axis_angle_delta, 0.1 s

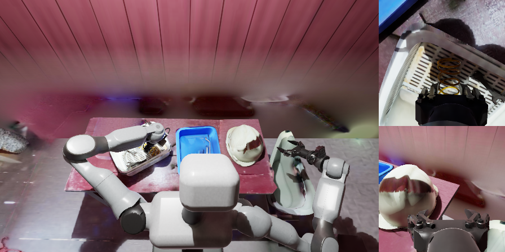R 418 -561 124, 70 41 -58, 50 -86 0, 89. L 430 247 31, 13 22 -97, -87 50 0, 50. Camera -130 24 1178, 54 -2 -84, -1 -100 2

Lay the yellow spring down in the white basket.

left position: 0.0 0.2 -0.3; rotation: 0.78 0.47 0.41 0.1; gripper: 4.1
